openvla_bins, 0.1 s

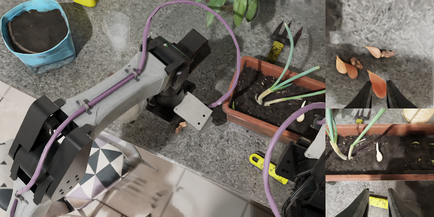R 269 68 659, 28 -40 87, 92 38 -12, 20. L 28 10 829, 13 41 90, -55 79 -27, 14. Camera 854, 0 -32 -95

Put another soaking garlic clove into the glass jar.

128 128 128 128 128 128 58 121 126 109 139 120 116 33
